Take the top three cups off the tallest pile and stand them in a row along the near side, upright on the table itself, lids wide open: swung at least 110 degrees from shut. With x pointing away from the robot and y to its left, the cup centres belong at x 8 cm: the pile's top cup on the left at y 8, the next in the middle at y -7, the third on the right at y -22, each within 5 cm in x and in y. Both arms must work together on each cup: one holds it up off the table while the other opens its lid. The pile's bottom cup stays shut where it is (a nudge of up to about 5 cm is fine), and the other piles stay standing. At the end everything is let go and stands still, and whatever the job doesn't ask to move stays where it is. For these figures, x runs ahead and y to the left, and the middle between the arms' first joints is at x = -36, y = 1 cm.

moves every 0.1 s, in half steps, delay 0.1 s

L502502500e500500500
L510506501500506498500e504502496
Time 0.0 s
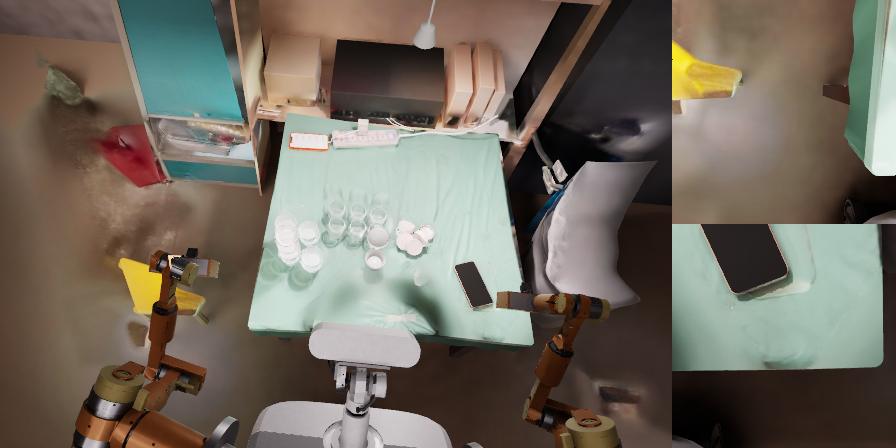C564 R630812333503596527599500489084e632806260 L403811355503596527600499493084e390807284

L516510503500514496500e506502495
L522516504499518494500e507504493
L529520505499522492500e511504491
L535522507499528490500e513504491
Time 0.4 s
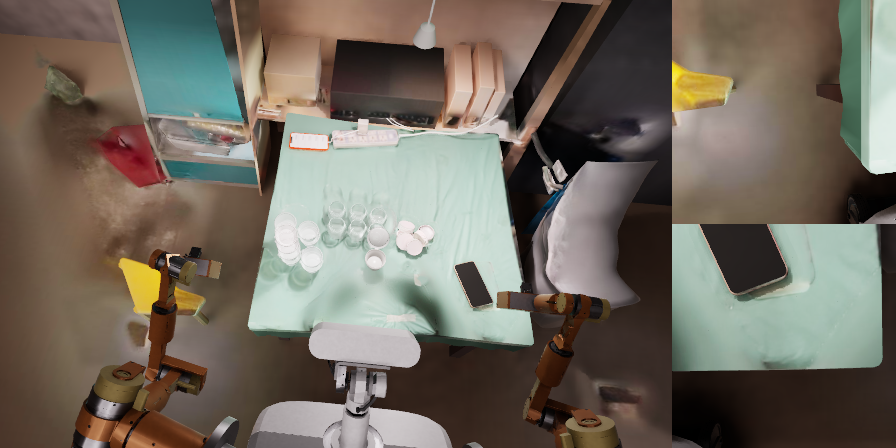C564 R630812333503596527599500489084e633806260 L406813356509596526598496483084e391807283

L541524506501532488500e513506489
L545524508503534486500e515506487
L551526508505538484500e517506484
L555526507508540481500e519506484
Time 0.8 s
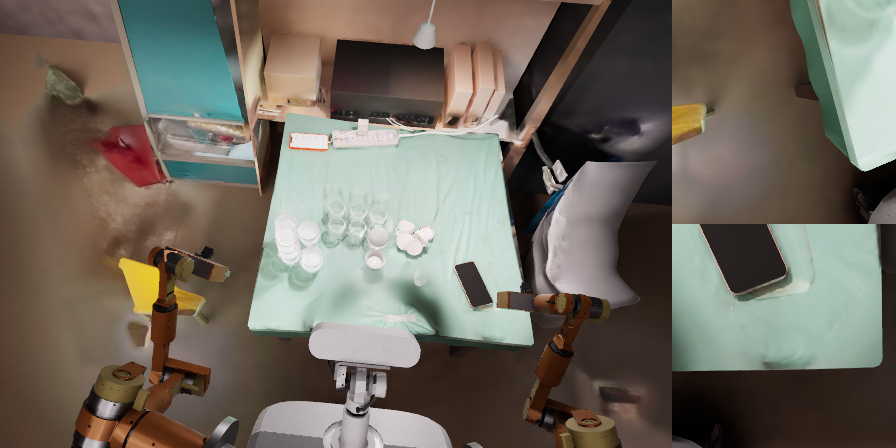C564 R630812333503596527599500489084e633806260 L414818359524594524590487459084e394808281

L561524507510540477500e519508482
L561520507512538477500e519506482
L563518508516538474500e522506482
L565516508520536472500e522506480
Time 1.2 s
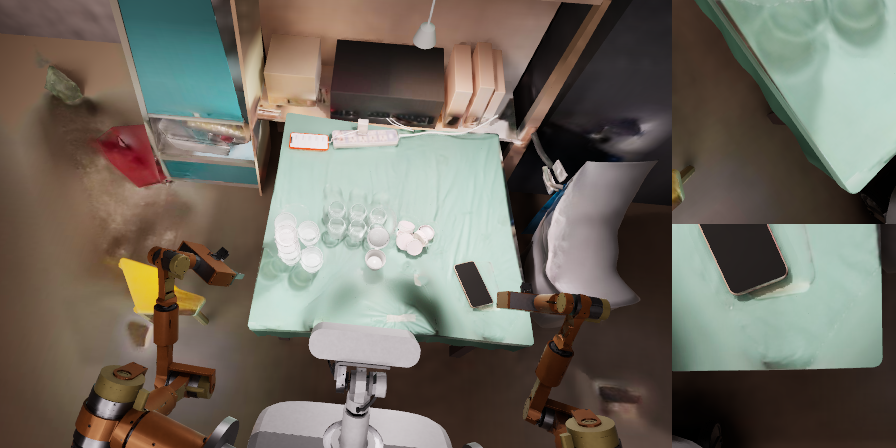C564 R630812333503596527599500489084e633806260 L426822361546586522570479432084e397810278

L563510508524534472500e522506478
L559506509526530472500e522506480
L555502511528526471500e522506480
L551498512530522471500e522506480
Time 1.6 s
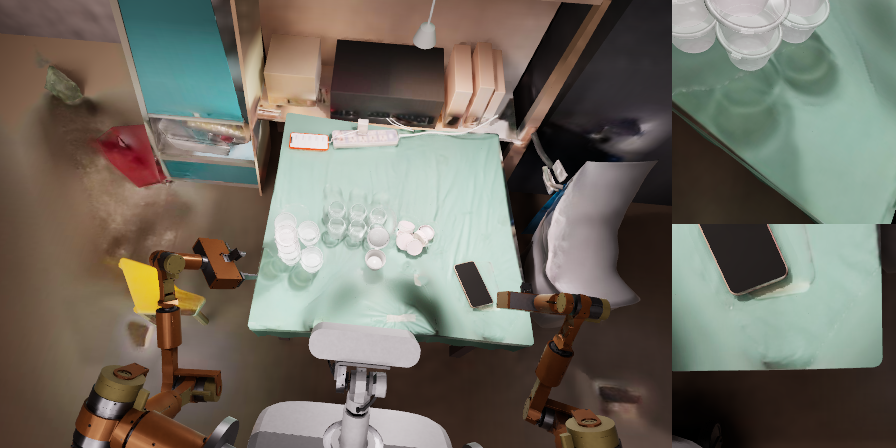C564 R630812333503596527599500489084e633806260 L439823364569569523546482413084e402811274

L547494514532518471500e524504478
L541492514532512471500e524504478
L535490515534508473500e522504476
L528488518534504475500e522504478
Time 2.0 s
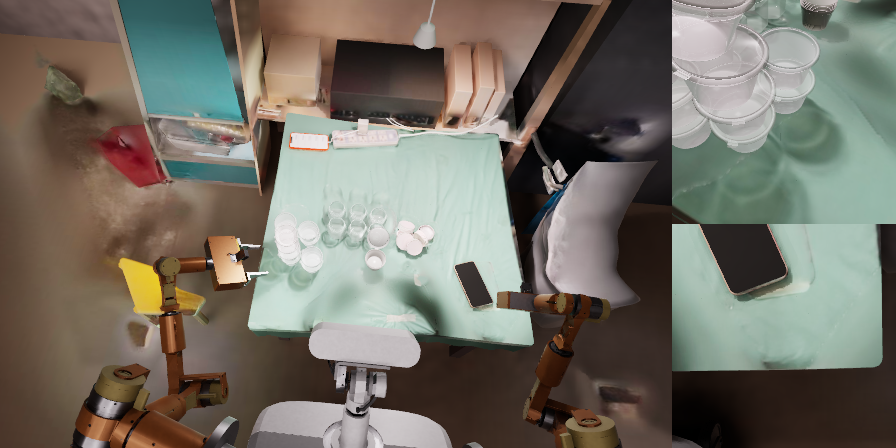C564 R630812333503596527599500489084e633806260 L448821368584546528533498406084e407812270

L520488518532498477500e522502480
L514490519528496479500e520502480
L510494517526494482500e519502482
L504494518527490484500e518502480
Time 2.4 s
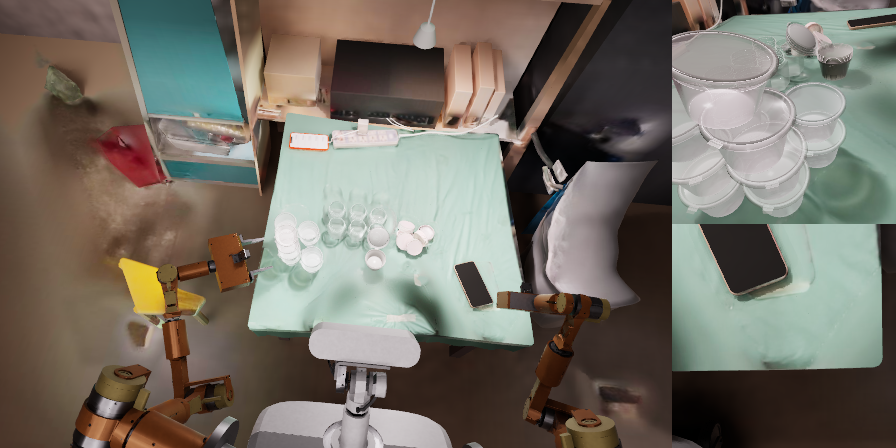C564 R630812333503596527599500489084e633806260 L451818373590523538535515408084e411813266

L499496516523488486500e517500482
L497498514519488488500e515500485
L497500512515490491500e513500489
L497502510513492493500e511500491
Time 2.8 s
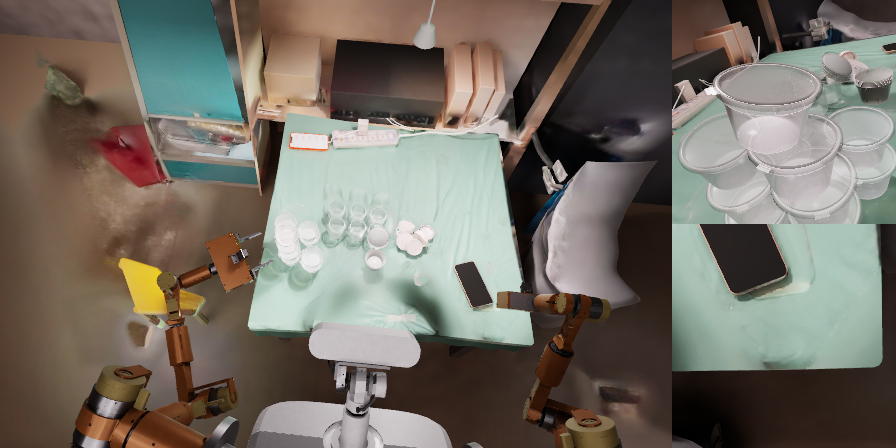C564 R630812333503596527599500489084e633806260 L449817377587507548545527415084e414813263

L497502508510492495500e509500491
L498502504506494495500e507500491
L502502500e505500493
L504504498e504500496
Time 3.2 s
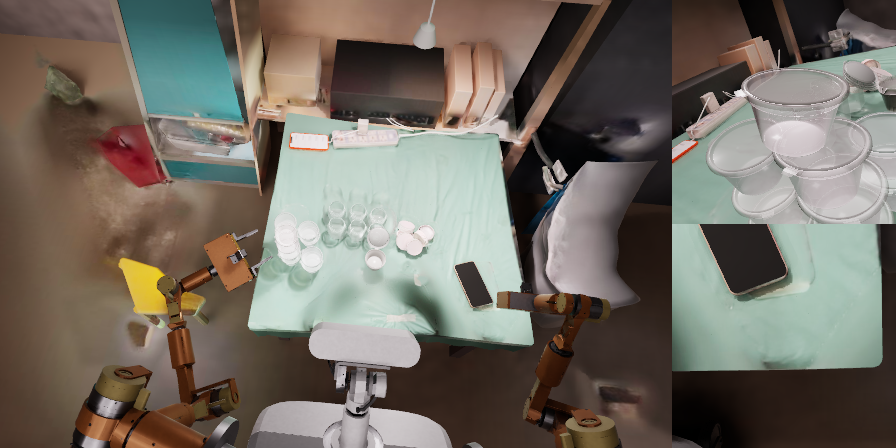C564 R630812333503596527599500489084e633806260 L448816379585500553550531419084e415813262

L504504498
L504504498
L506502497
L506502497
L506504495
L504502498
L504502498
L506502497
L506504497
L504504496
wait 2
L504502500
L504502500
hold
L536510521e511498511
L600528559e529492538
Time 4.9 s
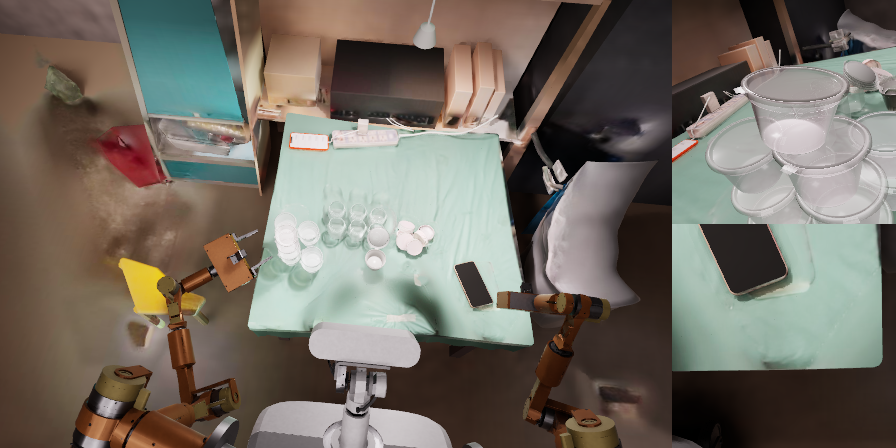C564 R630812333503596527599500489084e633806260 L449817380585500553551531419084e416813262

L614530562e532490543
L559512529e518494520
L512500505
hold
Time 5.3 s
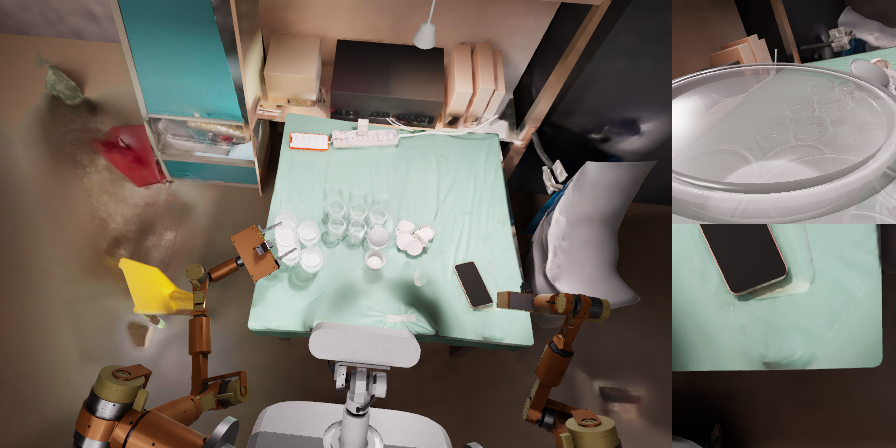C564 R630812333503596527599500489084e633806260 L466822388585499553550530419084e420811268

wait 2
L500500500498498500494
L500500500498500500494
L500500500500500500488
L500498500500500500488
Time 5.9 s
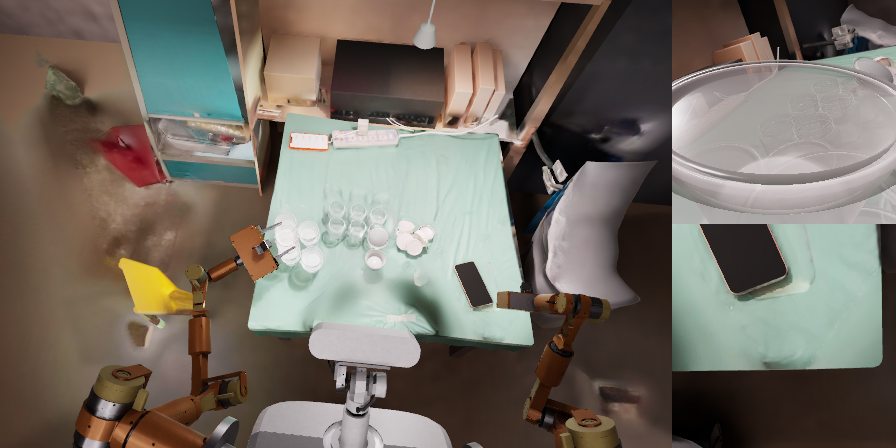C564 R630812333503596527599500489084e633806260 L465821389585500553551530419074e420811268

L500500500500500500488
L500500500500500500488
L500500500500500500488
L502500500500500500494
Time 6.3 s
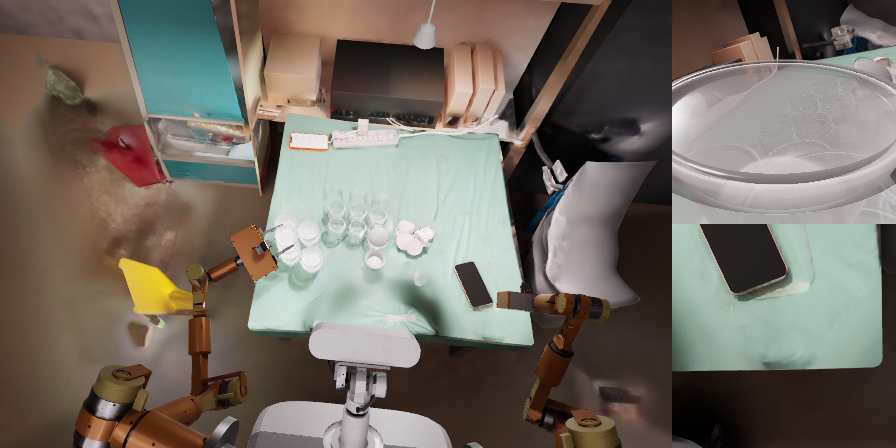C564 R630812333503596527599500489084e633806260 L465822389585500553551530419063e420811268

L502500500500500500494
L503490494500500500494
L505480491500500500504
L510468481
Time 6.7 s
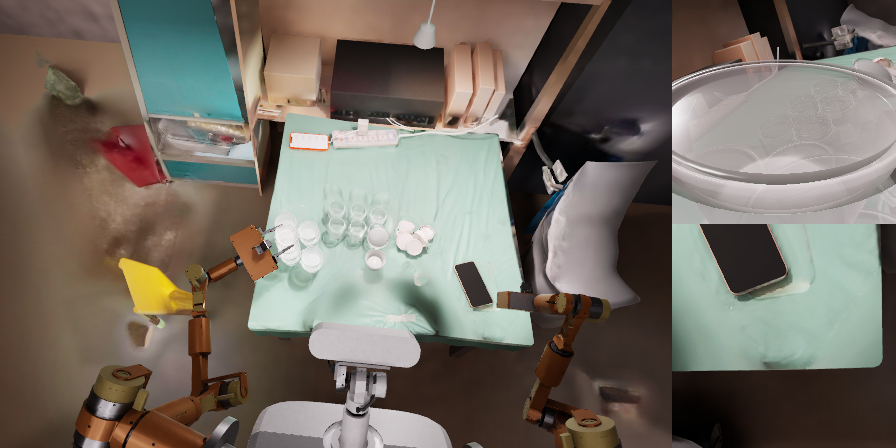C564 R630812333503596527599500489084e633806260 L465820388585500553551530419063e421811267

L516458473
L538442471e501502462
L554430473e501502464
L560428471
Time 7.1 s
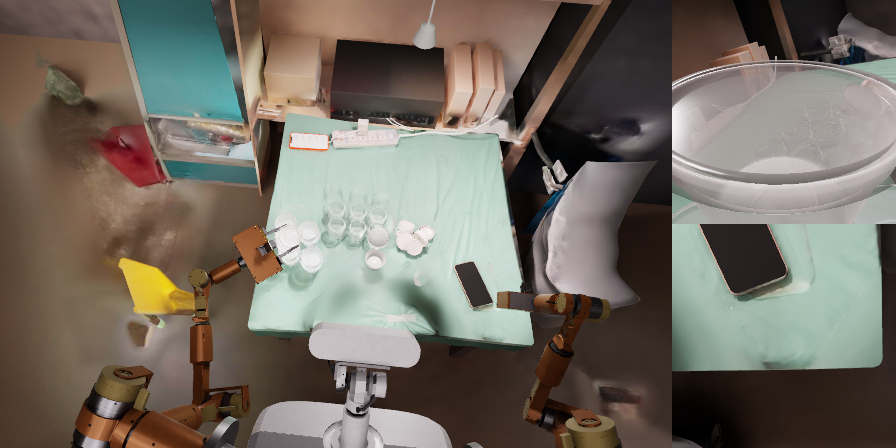C564 R630812333503596527599500489084e633806260 L471809383584500554551530419063e422811261

L558428471
L533458483e499500486
L508490495e482504496
hold
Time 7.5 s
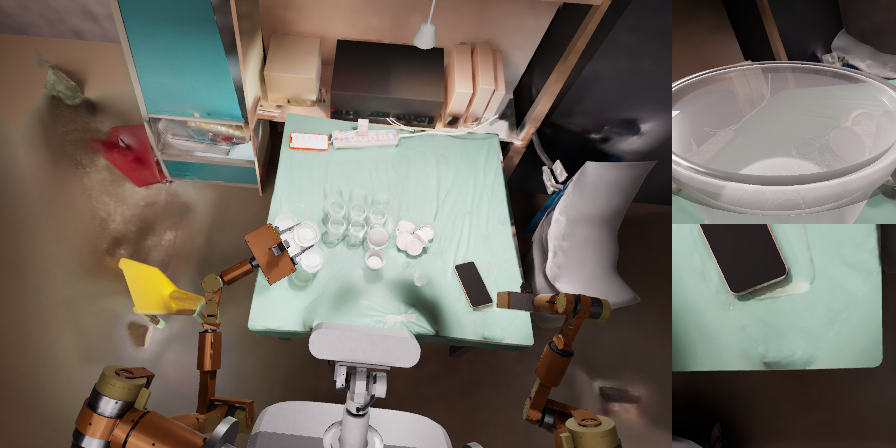C564 R630812333503596527599500489084e633806260 L480797378585500553551530419063e425811257

hold
hold
hold
L509520493498500504500e497500488
L531572469497498514500e484502457
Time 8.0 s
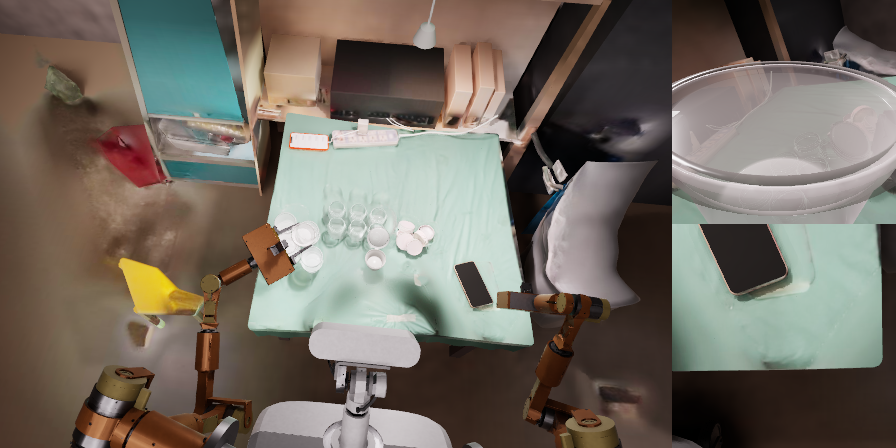C564 R630812333503596527599500489084e633806260 L480798378584501554551531419063e423811255

L556628433496498524500e473502420
L569662395495498533500e465498397
L567660376497500534500e464492393
L555630379500504528500e472488408
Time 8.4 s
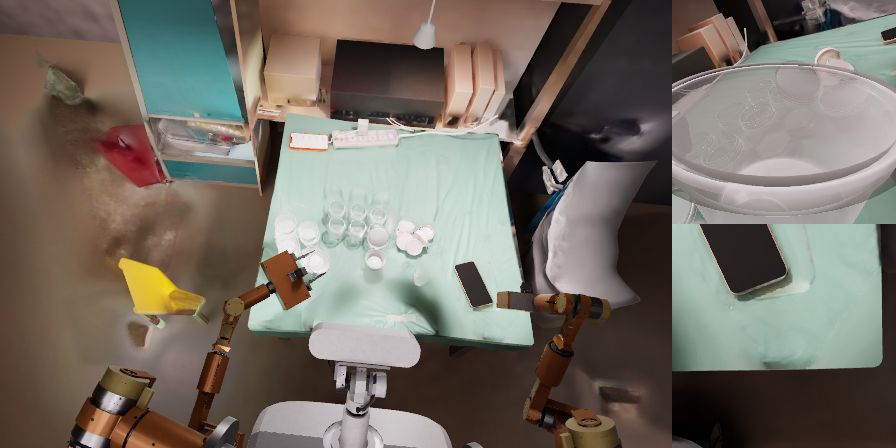C564 R630812333503596527599500489084e633806260 L492825363582518555546538420063e418811241

L535578415501504516500e483490441
L513530463499502506500e492496475
L501506494
hold
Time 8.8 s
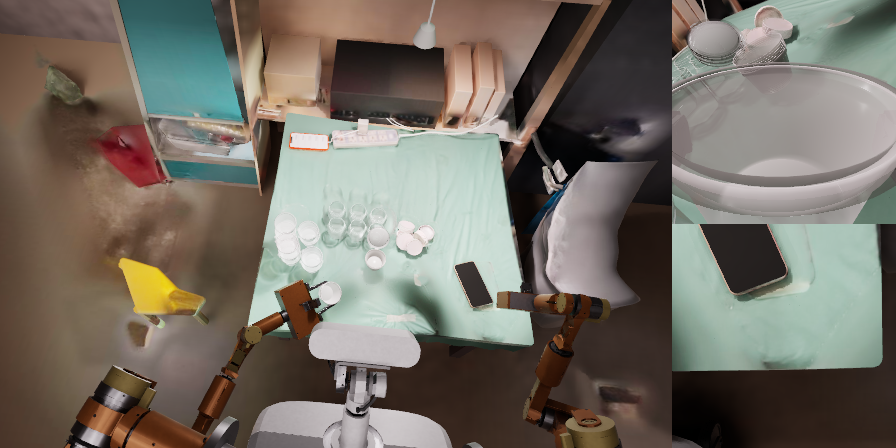C564 R630812333503596527599500489084e633806260 L499839348581527553539542418063e415809230

hold
hold
hold
R498496500500500500460
R494492501500500500460
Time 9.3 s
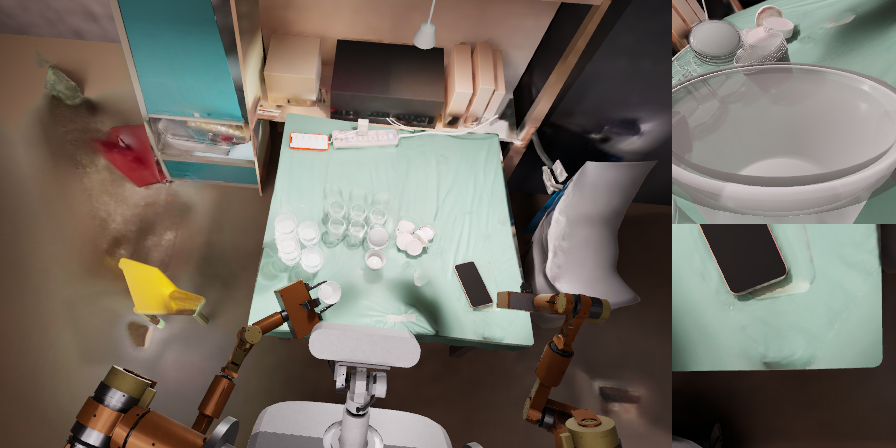C564 R630812333503596527599500489074e633806260 L499839348581527553539542418063e415809230

R496494500500500500460
R498498500500500500460e510498501
R500500500500500500471
R502500500500500500495
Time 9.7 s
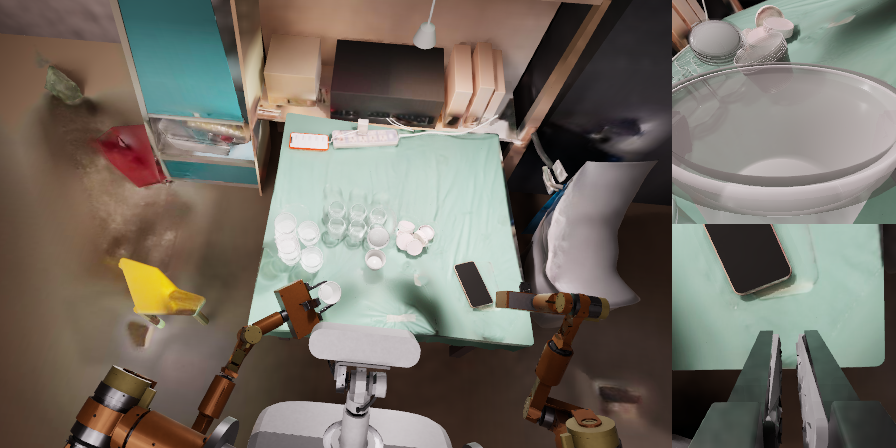C564 R629811333503596527599500489002e633806261 L499839348581527553539542418063e415810230

hold
hold
R488506505500496500500e492502499
R455526518500482502500e469508495
R407550534503466506500e439516487
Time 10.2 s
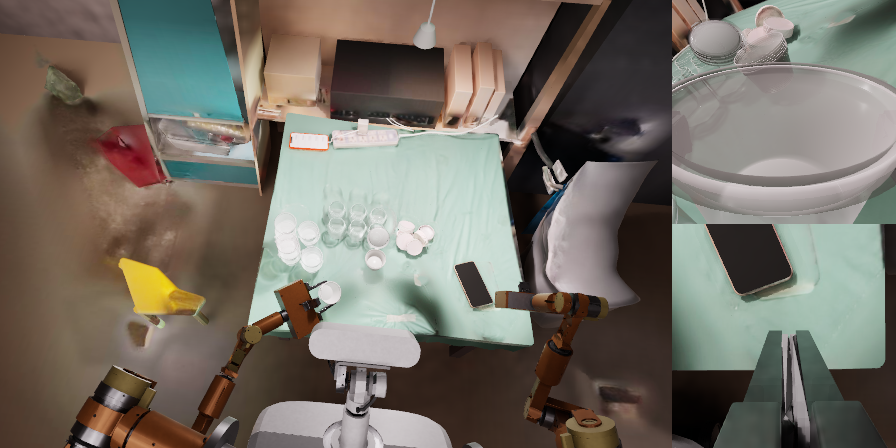C564 R627813334502596527600500492000e631806260 L499839348581527553539542418063e415810230

R361568540505452508500e414518480
R319578540507442507500e393516475
R282580533509436509500e377512471
R253572522513432511500e370504465
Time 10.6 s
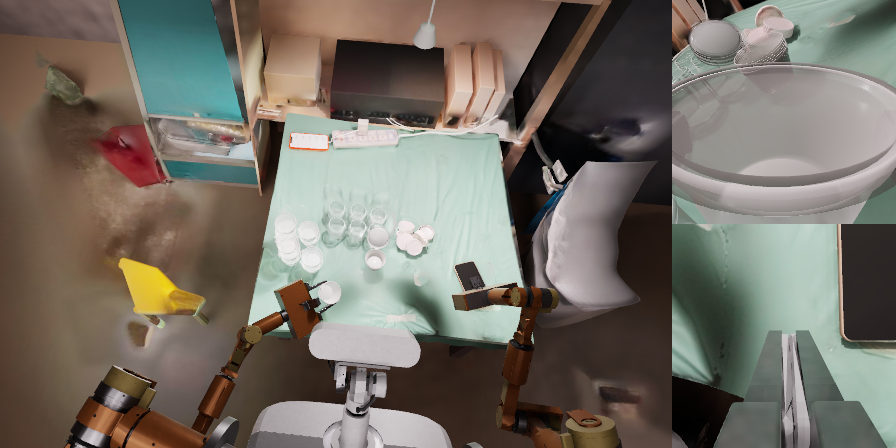C564 R595828343487595529595504531000e613810256 L499839348581527553539542418063e415810230

R237556505519432510500e370496461
R242538489521434508500e380488458
R255518476523440510500e390482462
R290504468521452510500e408480464
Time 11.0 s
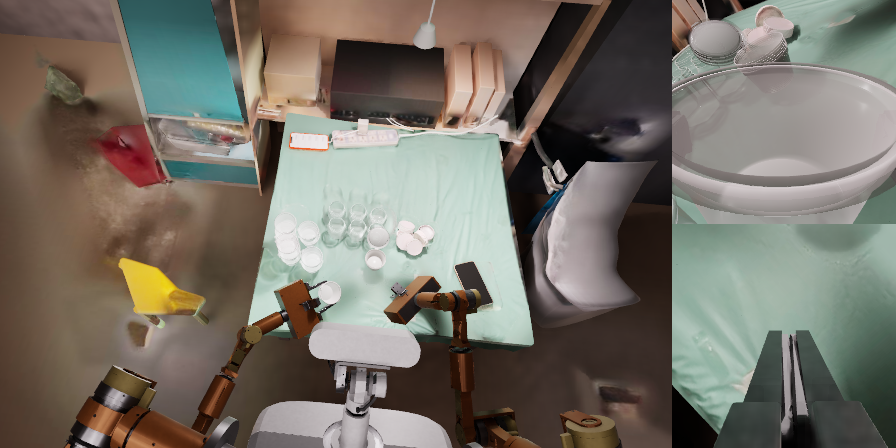C564 R541839343465589530567501574000e587809248 L499839348581527553539542418063e415810230

R339494472517464507500e431480472
R404492480510480503500e459488486
R463496491504494502500e485496491
R494500499
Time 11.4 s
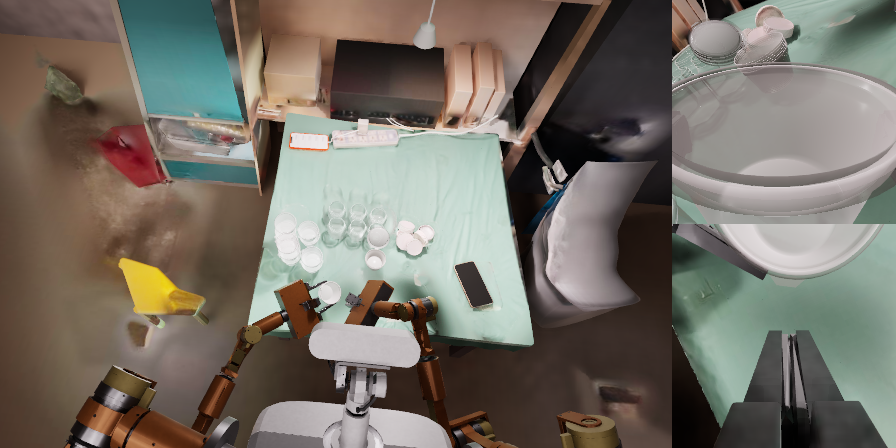C564 R512838338454584530549495587000e574805243 L499839348581527553539542418063e415810230

hold
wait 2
R498512504498502500500
R495522509498504502500
R495524509
